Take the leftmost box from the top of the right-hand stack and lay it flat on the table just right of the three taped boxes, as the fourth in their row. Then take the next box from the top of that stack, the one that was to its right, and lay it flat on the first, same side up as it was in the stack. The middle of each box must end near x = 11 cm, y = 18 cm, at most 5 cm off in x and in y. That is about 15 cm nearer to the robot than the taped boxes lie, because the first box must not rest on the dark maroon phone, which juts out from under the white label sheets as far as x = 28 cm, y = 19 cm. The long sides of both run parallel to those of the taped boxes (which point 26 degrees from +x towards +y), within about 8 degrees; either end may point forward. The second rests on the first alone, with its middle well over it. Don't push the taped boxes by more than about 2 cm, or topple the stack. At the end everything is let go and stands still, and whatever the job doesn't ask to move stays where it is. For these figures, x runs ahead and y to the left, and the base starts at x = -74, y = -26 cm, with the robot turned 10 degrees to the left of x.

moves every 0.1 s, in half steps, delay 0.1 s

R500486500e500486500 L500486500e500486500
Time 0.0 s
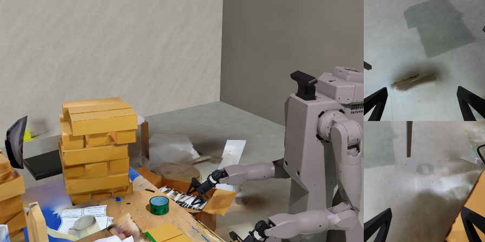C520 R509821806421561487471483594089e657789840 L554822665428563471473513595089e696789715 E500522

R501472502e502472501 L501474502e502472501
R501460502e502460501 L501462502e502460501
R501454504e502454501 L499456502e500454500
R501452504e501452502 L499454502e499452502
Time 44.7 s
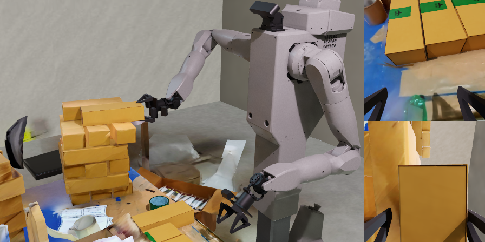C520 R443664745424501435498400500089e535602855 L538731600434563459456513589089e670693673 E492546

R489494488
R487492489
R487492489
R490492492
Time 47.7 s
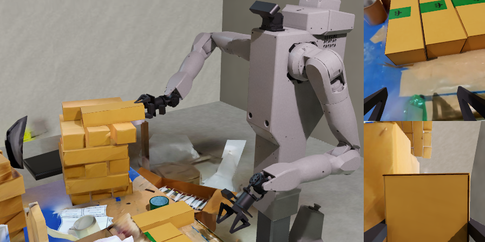C520 R445660731423505437497400496064e533612852 L538731600434563459457513589089e670693673 E492546

R550476371490496505490
R545474378492498504490
R541474385494498504490
R528472421492498504490
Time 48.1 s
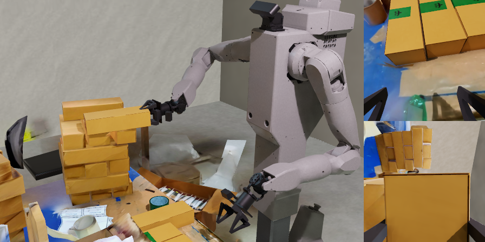C520 R453660710423505436496400497064e531630844 L538731600434563459457513589089e669693673 E492546

R529472419492496506490
R535474408495498507490
R541476391496500505490e487594423
R551478380492496504490e490598414
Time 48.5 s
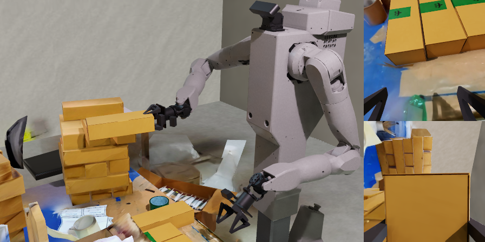C520 R458661697423506436496400496064e529642835 L538731600434563459457513589089e669693673 E492546

R559494400492494506490
R562510416494492506490
R565534442494488506490
R562548462495488507490e534546480
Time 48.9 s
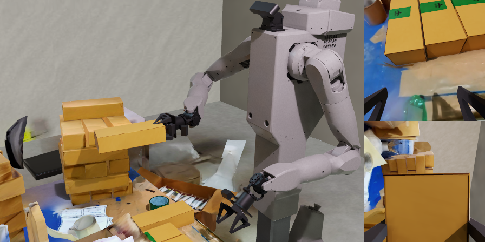C520 R472669679428504431497400498064e531658824 L538731600434563459457513589089e669693673 E492546

R565558472495488507490e543544487
R571566472497488503490
R582570465497486503490
R576564465496486505490
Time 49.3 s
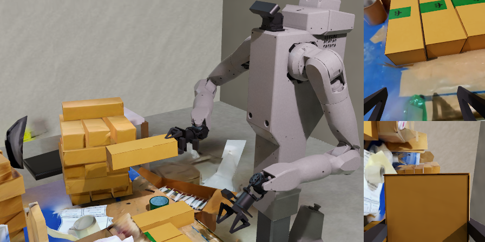C520 R487687675434505425496400496064e537665821 L538731600434563459457513589089e670693673 E492546

R566552468494488506490
R566556468494488504490e540538478
R566560470494486504490e542536479
R561562473494486504490
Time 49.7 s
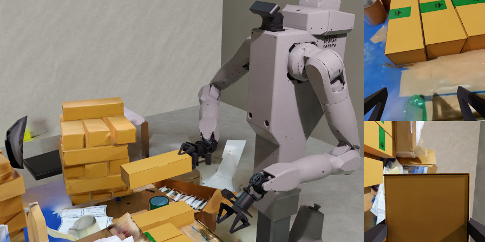C520 R498700670440504420497400497064e543671818 L538731600434563459457513589089e669693673 E492546

R546576478495492502490
R528580482494498504490
R513574488494500506490
R508566488496498505490
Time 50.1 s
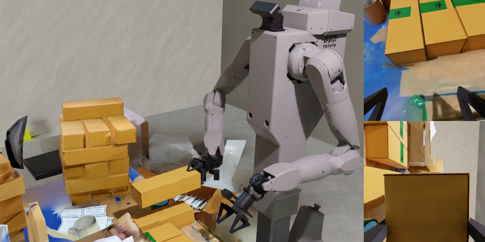C520 R505720668442504418497400497064e549677813 L538731600434563459457513589089e669693673 E492546

R501540492496498505490
R496522492494500504490
R498496493494500506490
R499484491494500504490
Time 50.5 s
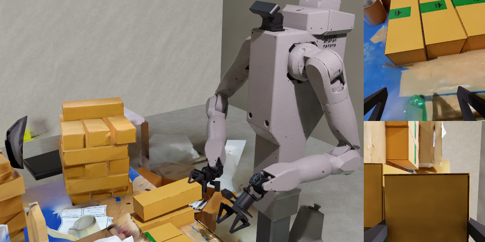C520 R505730668443504418497400496064e552680810 L538731600434563459457513589089e669693673 E492546

R499476491494500504490
R499474491494500504490
R498474493494498504490
R498474493494498504490
R498478495494500504490
